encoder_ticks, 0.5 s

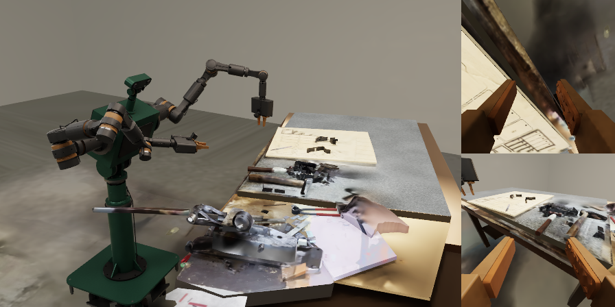R joints 40 81 132 116 -21 -60 -41, 542 10 158, 72 68 -18, 69 -73 -1, 41. L joints -85 55 97 -65 27 -80 -47, 604 608 117, 0 0 -100, -92 39 0, 33. Base. Camera 1398 -1572 774, -39 85 -34, 91 41 0
2499,2969,3554,3362,1809,1361,1584,41,1084,2675,3149,1308,2352,1135,1511,33,0,0,2048

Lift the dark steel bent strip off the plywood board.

2499,2969,3554,3362,1809,1361,1585,40,1084,2675,3149,1308,2352,1135,1511,32,13,21,2023
